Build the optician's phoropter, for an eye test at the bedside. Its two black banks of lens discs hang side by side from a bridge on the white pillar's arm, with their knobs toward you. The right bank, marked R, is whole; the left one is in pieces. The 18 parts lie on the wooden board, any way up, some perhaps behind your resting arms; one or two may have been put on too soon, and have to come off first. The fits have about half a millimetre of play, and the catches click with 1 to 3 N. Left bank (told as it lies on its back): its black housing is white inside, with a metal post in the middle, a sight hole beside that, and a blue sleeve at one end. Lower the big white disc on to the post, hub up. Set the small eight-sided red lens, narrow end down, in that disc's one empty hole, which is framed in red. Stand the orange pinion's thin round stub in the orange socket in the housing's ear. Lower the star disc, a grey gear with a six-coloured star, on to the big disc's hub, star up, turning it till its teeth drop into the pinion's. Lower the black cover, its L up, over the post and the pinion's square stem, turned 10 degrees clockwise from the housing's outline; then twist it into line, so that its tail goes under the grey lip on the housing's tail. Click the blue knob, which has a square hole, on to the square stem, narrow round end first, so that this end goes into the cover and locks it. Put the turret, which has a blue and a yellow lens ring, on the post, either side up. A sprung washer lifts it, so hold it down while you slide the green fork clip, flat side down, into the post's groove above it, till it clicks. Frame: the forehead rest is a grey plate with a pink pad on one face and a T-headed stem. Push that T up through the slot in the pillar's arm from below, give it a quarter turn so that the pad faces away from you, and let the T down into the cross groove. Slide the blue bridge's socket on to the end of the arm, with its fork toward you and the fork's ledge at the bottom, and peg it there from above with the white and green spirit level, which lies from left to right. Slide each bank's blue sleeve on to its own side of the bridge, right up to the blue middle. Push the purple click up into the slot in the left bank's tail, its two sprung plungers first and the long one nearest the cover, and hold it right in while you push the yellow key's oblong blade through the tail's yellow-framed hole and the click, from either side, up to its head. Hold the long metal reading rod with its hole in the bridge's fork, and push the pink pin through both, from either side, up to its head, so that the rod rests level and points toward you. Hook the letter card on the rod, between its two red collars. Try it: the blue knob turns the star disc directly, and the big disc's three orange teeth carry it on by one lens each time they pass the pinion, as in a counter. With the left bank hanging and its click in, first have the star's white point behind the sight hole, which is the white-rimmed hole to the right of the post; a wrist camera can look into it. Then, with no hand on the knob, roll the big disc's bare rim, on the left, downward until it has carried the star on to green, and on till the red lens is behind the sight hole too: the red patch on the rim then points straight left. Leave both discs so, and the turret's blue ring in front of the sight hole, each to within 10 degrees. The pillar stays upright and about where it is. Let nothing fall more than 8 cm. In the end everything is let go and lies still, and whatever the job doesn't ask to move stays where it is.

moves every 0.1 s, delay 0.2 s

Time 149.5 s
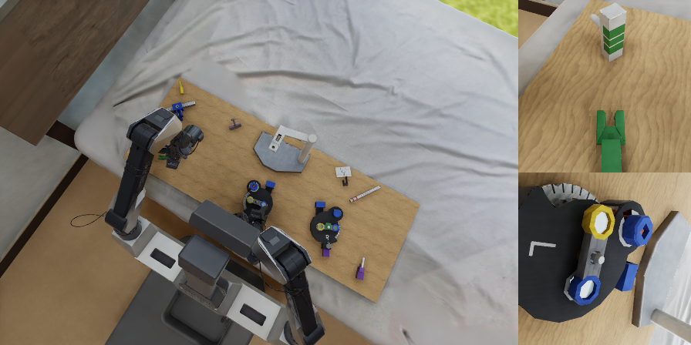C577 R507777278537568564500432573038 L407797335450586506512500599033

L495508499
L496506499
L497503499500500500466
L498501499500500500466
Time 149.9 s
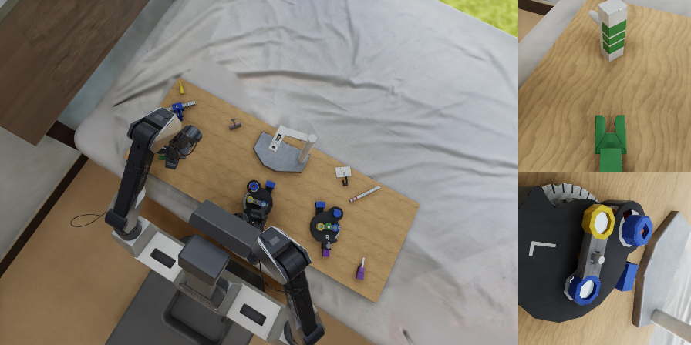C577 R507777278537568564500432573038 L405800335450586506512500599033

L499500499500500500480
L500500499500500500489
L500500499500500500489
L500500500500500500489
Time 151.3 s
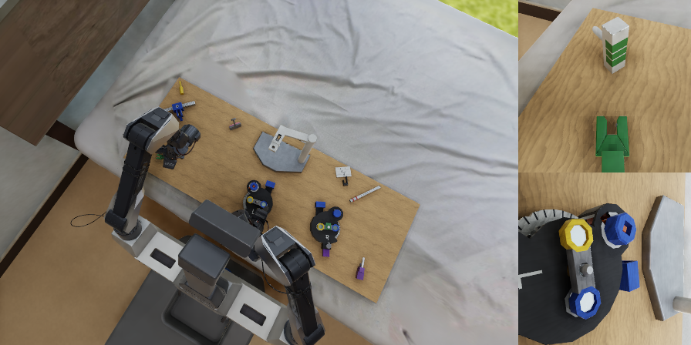C577 R505778279530576558541435564038 L405795334450586506515502599011

R503497509501541534500 L541478476496534494490
R504497508500542532500 L548481472495541493490
R504498508498543530500 L552482467495544493490
R504499507497543529500 L553482466496545492490
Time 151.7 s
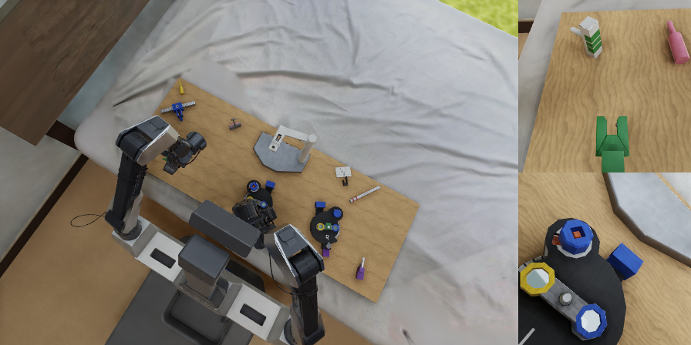C577 R505778281518587547593470520038 L416786327459590517551507586011

R505500507495544527500 L553484465497545492490
R505502506493545526500 L552485464497544493490
R504502506491546524500 L552490463498545494490
R504503505489546522500 L552495462499545494490
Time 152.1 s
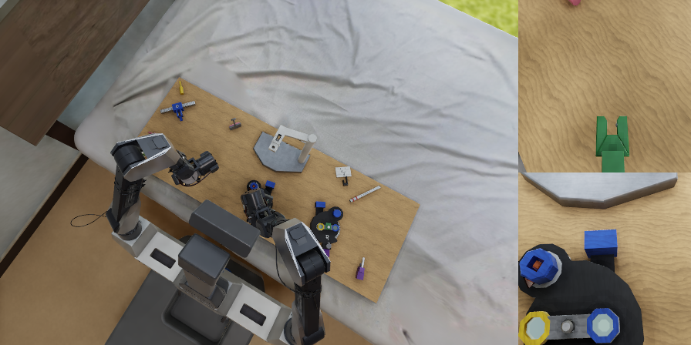C577 R505779282506593535594507466038 L433782317478593529588506547011

R503503505487547521500 L551501460500545494490
R504504504486547520500 L550505460501545495490
R504504505485545517500 L548508459503544496490
R503504504484544516500 L548510459505543495490
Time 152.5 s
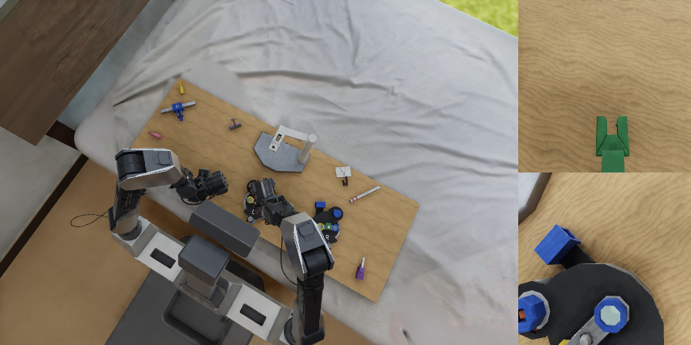C577 R504778284490597521535523409038 L456779302509594533597498478011

R502504504487536512500 L546510460506542495490
R503504502489528509500 L543510462507539495490
R502503500493515505500 L535509468506531496490
R503502500497504501500 L528509474505525496490
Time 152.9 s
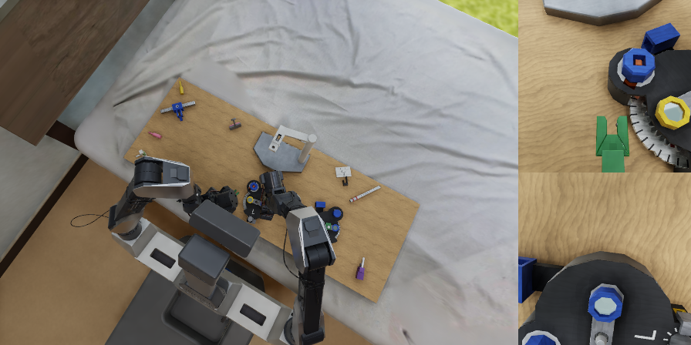C577 R504779286477597511476506403038 L475781289535589528567497426011

R502502500 L515506485503513498490
R501502500 L505504493501504500490
R501502499 L501501497
R501501499 L501500498
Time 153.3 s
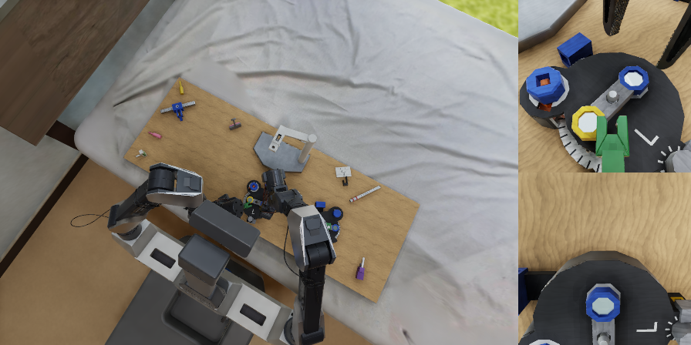C577 R504779286476596510468501405038 L484783281546586522544500410011

hold
hold
hold
hold
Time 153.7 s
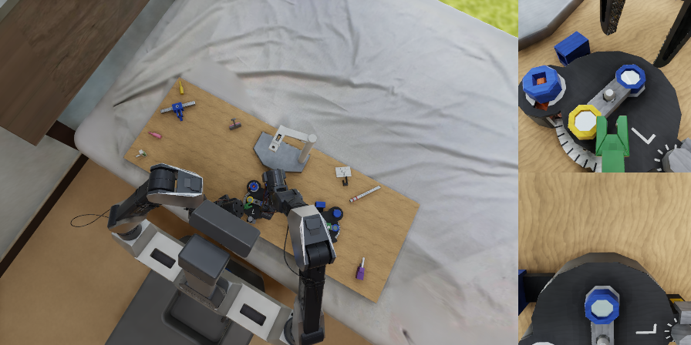C577 R505779286476597509468501405038 L484783281546586522543500410011

hold
R503509499500499500500
R505517498
R505516497
R502515497500499499500
R500512500
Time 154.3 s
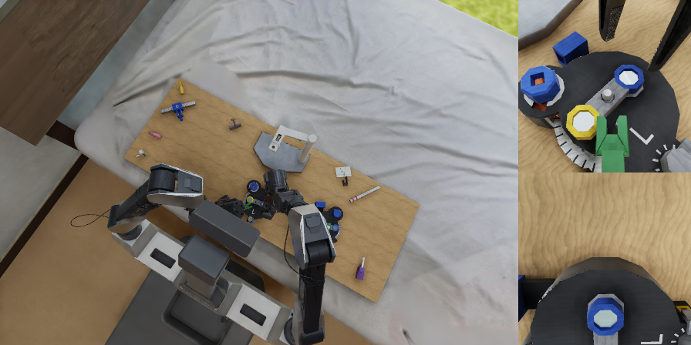C577 R505782286475596509468501405038 L484784280546586522543500410011

R500513499
R501512499
R501510499
R500508500
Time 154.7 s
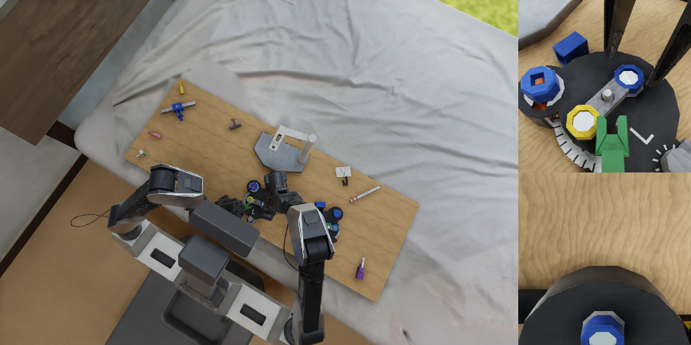C577 R506787285476597509469501405038 L484784280546586522543500410011

R498508500
R498508500
R498506500
R499504500500499500462
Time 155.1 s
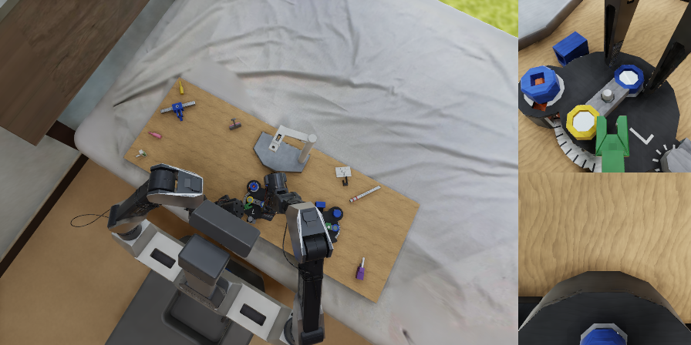C577 R506790285476597509468501405038 L484784280546586522543500410011

R499501500500499500462
R499500500500499500476
R499500500501500500476
R499500501501500500476
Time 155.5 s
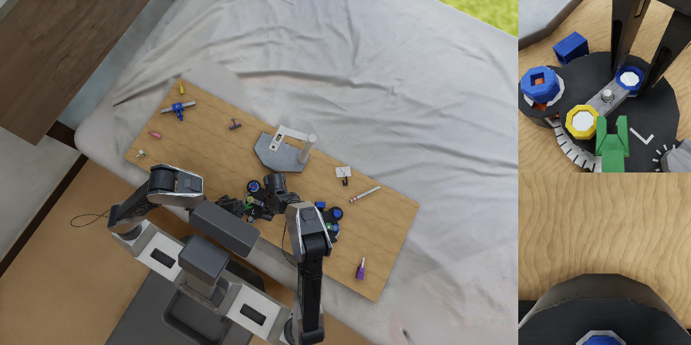C577 R505791285476597509469501405025 L484784280546586522543500410011

hold
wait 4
R501501500
R502502499499501499490
R502504498
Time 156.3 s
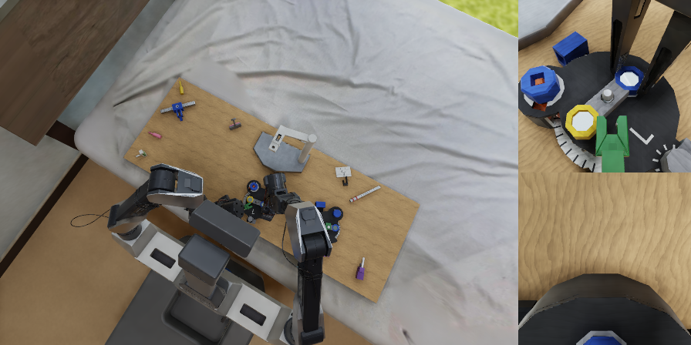C577 R505792285476597509469501405025 L484784280546586522543500410011

R502505495498501499490
R502506494
R502506495497500499490
R502505495
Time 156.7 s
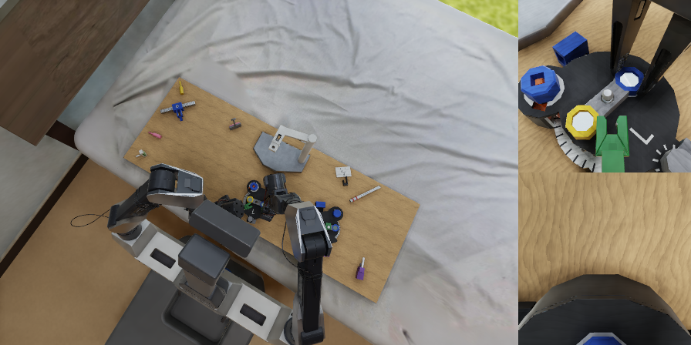C577 R505792285476597509468501405025 L484784280546586522543500410011

R502505495
R502505496
R502505496
R502505496
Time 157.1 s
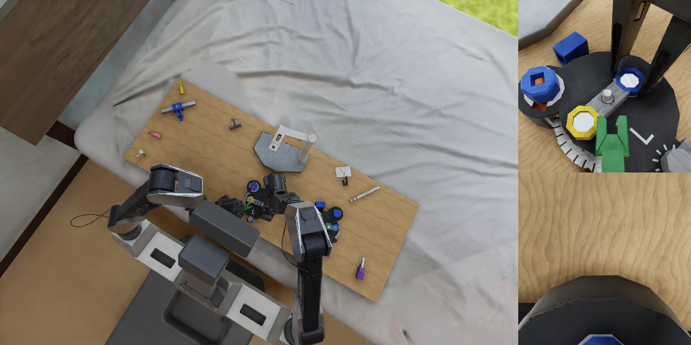C577 R506792285476597508468500405025 L484784280546586522543500410011

R502505496
R502505496
R502504496
R502504496 L503504503499499500490
R502505496 L505508504
R502505496 L505510505499498501490
R502505496 L504509506
R502504496 L503506505
R502504496 L503506504
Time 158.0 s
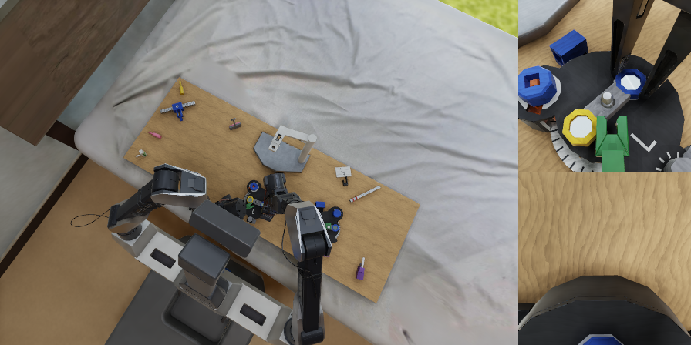C577 R506792285476597508468500405025 L486785281545586522544500410011

R501504496 L504507504
R502505496 L504507504
R502504496 L503506503
R501504496 L502503502
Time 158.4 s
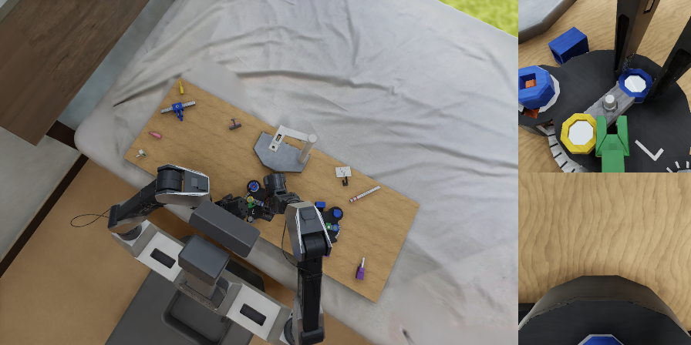C577 R506792285476597508468500405025 L487788282545587522544500410011

R502504496 L500502502
R502504496 L499502502
R502504496 L499502501
R501504496 L499502501
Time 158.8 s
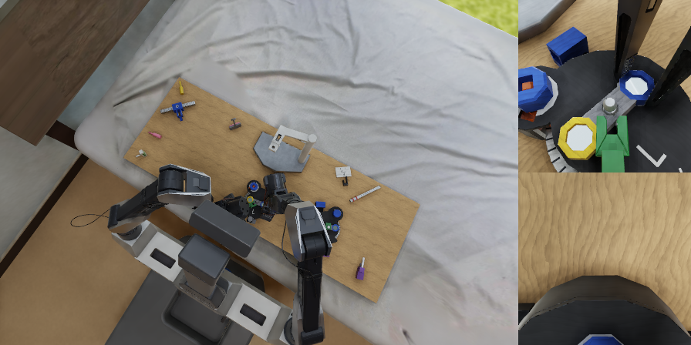C577 R506792285476597508468500405025 L488788282545587522544500410011

R501504496 L499501501
R502504496
R502504496
R501504496
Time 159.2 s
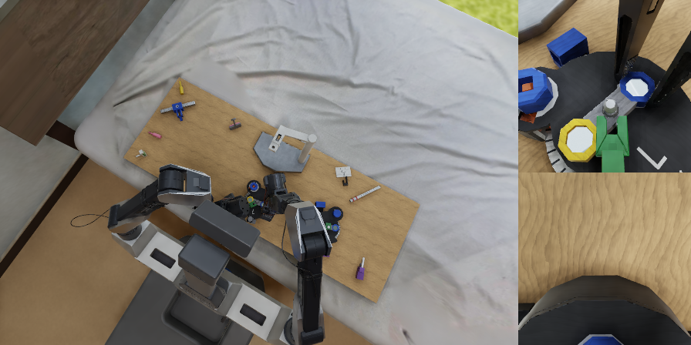C577 R506792285476597508468500405025 L488788283545586522544500410011

R502504496
R501504496 L500501501
R501504496 L501501502
R501504496 L502501502
R502504496 L503501502
R502504496 L504501502
R502504496 L505501503
R501504496 L507501504
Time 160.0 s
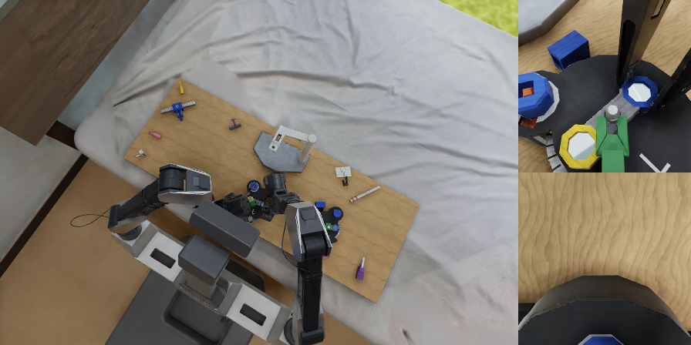C577 R506792285476597508468500405025 L489788283545587522545499410011

R501504496 L500500500
R502504496 L500500500500500500490
R502504496 L500499500
R502504496
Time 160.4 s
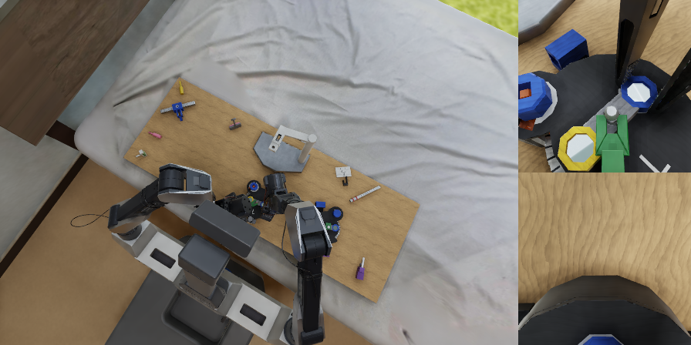C577 R506792285476597508468500405025 L489789283544587521544500410011

R501504496
R501504496 L501499501
R502504496 L503498502
R502504496 L504497503501499498490
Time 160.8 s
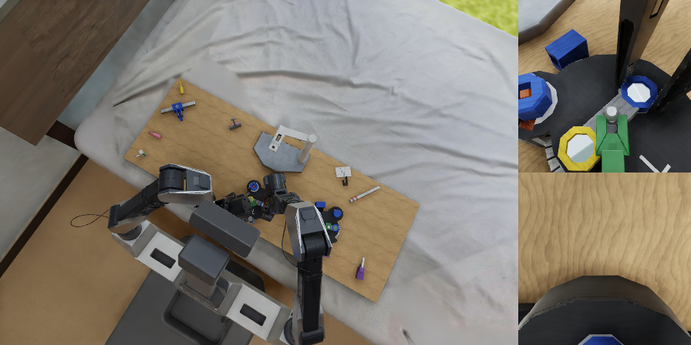C577 R506792285476597508468500405025 L489789283544587521544500410011

R501504496 L506497503501499497490
R501504496 L508497504501499497490
R502504496 L508496504
R501504496 L509495504501498497490
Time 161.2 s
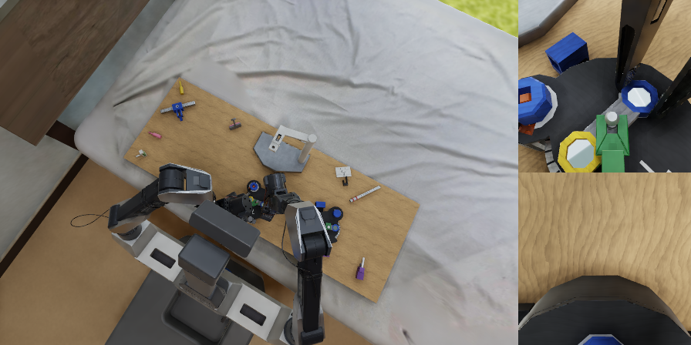C577 R506792285476597508468500405025 L490789284545587521544500410011

R501504496 L509494504501498496490
R502504496 L509494504501499496490
R501504496 L510493504501498496490
R502504496 L511492505501498496490
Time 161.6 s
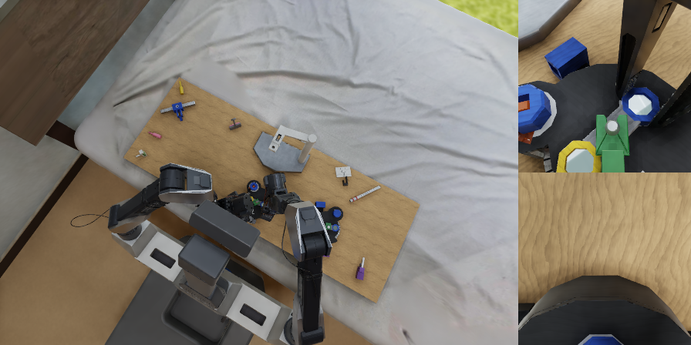C577 R506792285476597508468500405025 L491788284545587522544500410011

R502504496 L512492505502498495490
R501504496 L512492505502498495490
R501504496 L512492505502498495490
R501504496 L509493503501499496490
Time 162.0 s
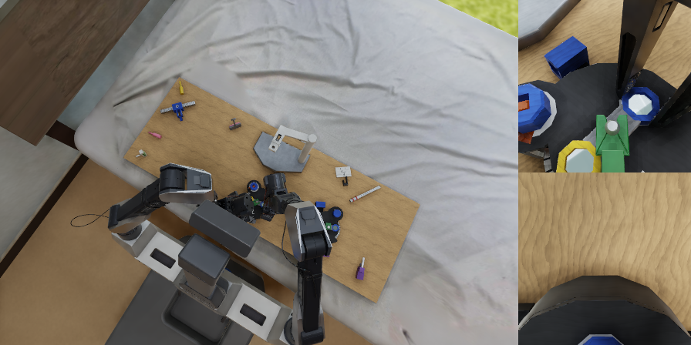C577 R506792285476597508468500405025 L491789284545587522544500410011

R501504496 L507495502501499497490
R501504496 L505496501
R501504496 L503497500500500498490
R501504496 L501498499500500499490
R501504496 L501498499
R501504496 L502498499
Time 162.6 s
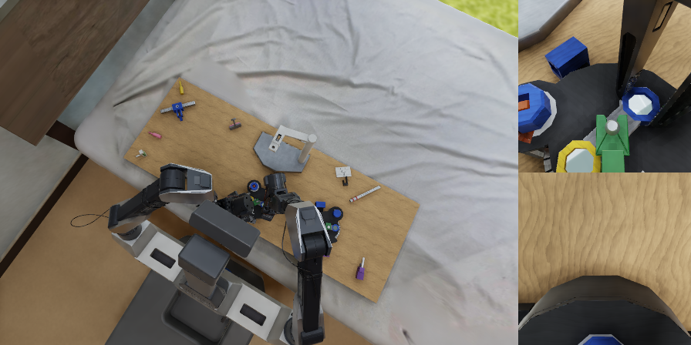C577 R506792285476597509468500405025 L492789285545587522544500410011

R501504496 L502498499
R501504496 L502498499
R501504496 L502498499
R501504496 L502498499
R501504496 L502498499
R501504496 L502498499
R501504496 L501499500
R501504496
R501504496 L500500500
R501504496 L498502499499500501490
R501504496 L498502499500500501514
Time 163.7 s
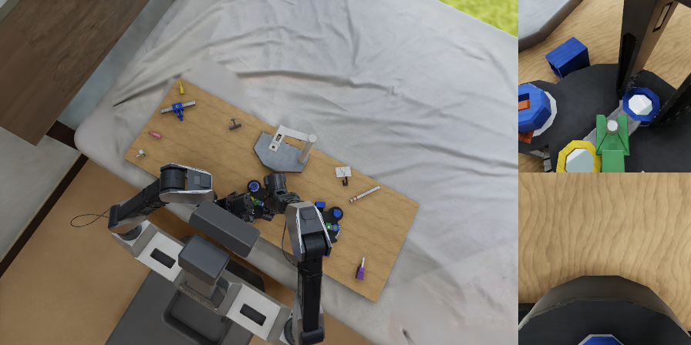C577 R506792285476597509468500405025 L492789285545586522544500410011

R501504496 L498501499500500501507
R501504496 L498502499
R501504496 L498502499
R501504496 L498502499
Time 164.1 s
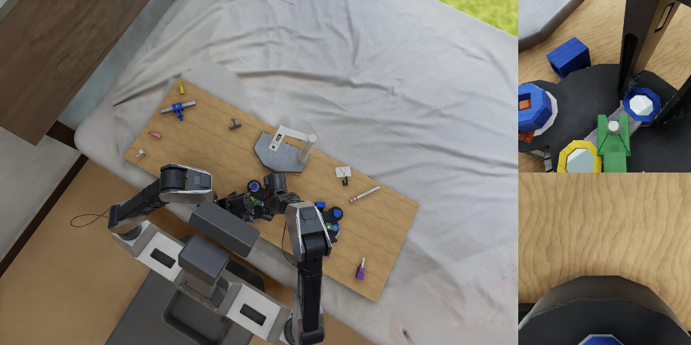C577 R506792285476597508468500405025 L492789285545586522545500411019

R501504496 L498502499
R501504496 L499501499
R501504496
R501504496
R501504496
R501504496
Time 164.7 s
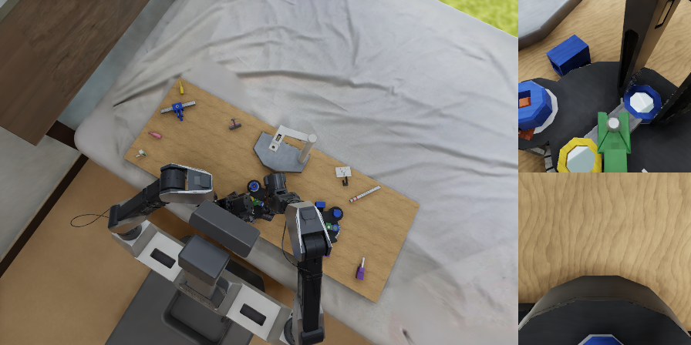C577 R506792285476597508468500405025 L491789285545587522545500411018

R501504496
R501504496
R501504496
R501504496
R500501498499500500490
R500498501500500501490
R500496502
R500495503501500501490
R500496502501499501514
R500496502501500501508
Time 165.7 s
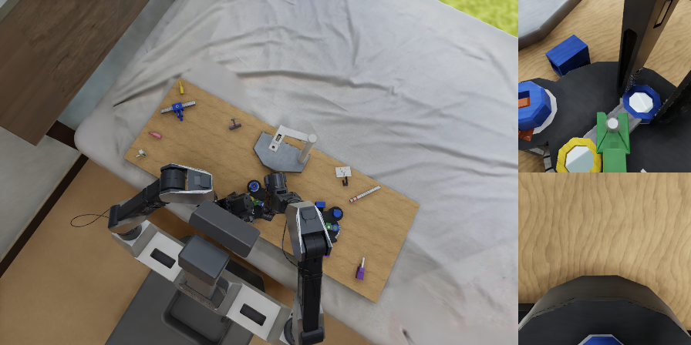C577 R506792285476597508468500405025 L491789284545587522545500411018

R500496502501500500506
R499495502
R498495502
R498496502
